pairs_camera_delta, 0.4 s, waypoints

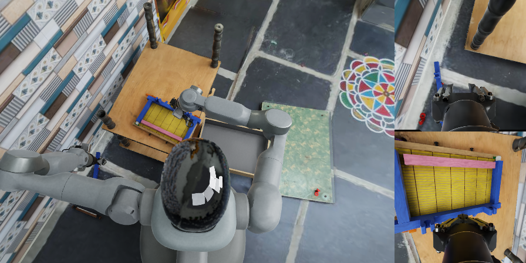R -124 -124 1246, -33 2 95, -81 -52 -27, 0. L -554 177 1365, 0 18 98, 99 10 -2, 42. Camera 1533, 2 -36 -93

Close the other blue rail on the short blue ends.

R: position x=+1 y=+2 z=+2 rotation rx=-0.5 ry=+0.1 rz=-0.1 | L: position x=-100 y=+105 z=+69 rotation rx=+4.4 ry=-2.5 rz=-7.2 grip=+1
